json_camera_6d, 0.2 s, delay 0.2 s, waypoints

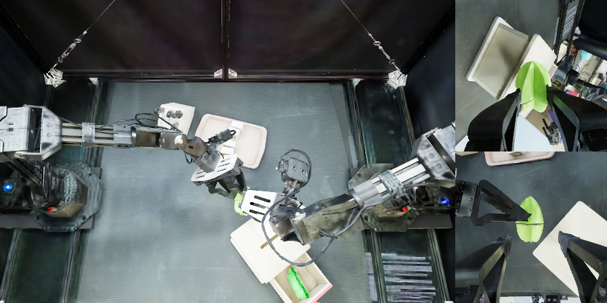R 72 119 796, -25 -8 97, 91 33 26, 52. L 32 112 864, 67 59 44, 68 -26 -68, 27. Camera 1016, 1 -37 -93
{"right": {"position": [0.072, 0.119, 0.796], "rotation": [0.341, -0.940, 0.009, 0.907, 0.332, 0.258], "gripper": 0.052}, "left": {"position": [0.032, 0.112, 0.864], "rotation": [0.289, -0.763, 0.579, 0.682, -0.261, -0.684], "gripper": 0.027}}

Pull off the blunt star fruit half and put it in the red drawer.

{"right": {"position": [0.071, 0.117, 0.803], "rotation": [0.345, -0.939, -0.009, 0.910, 0.332, 0.250], "gripper": 0.052}, "left": {"position": [0.035, 0.105, 0.859], "rotation": [0.283, -0.769, 0.573, 0.680, -0.260, -0.685], "gripper": 0.000}}
